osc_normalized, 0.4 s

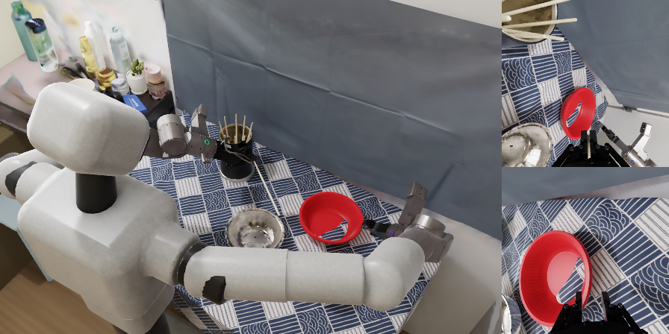R 490 -423 84, 42 51 -75, 15 -85 -50, 26. L 450 -74 226, 62 -55 -57, 35 -46 82, 3. Camera -336 -506 1154, 60 33 -73, 49 -87 0

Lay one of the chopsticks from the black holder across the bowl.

[0.000, 0.000, 0.000, 0.000, 0.000, 0.000, 0.24, -0.021, -0.038, -0.286, -0.043, 0.072, 0.020, 1.00]
